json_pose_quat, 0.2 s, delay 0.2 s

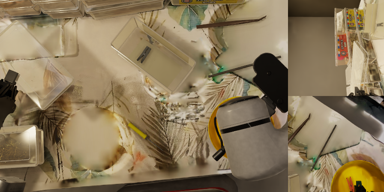R 197 -155 61, 8 -12 -99, -80 -60 0, 6. L 331 247 140, 88 -48 -3, -3 1 -100, 2. Camera 146 -45 856, 16 8 -98, -11 -99 -10
{"right": {"position": [0.197, -0.155, 0.061], "rotation": [0.034, 0.891, -0.448, 0.063], "gripper": 0.006}, "left": {"position": [0.331, 0.247, 0.140], "rotation": [0.354, -0.365, 0.617, -0.600], "gripper": 0.002}}

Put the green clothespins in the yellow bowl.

{"right": {"position": [0.195, -0.156, 0.045], "rotation": [0.034, 0.891, -0.448, 0.062], "gripper": 0.000}, "left": {"gripper": 0.000}}
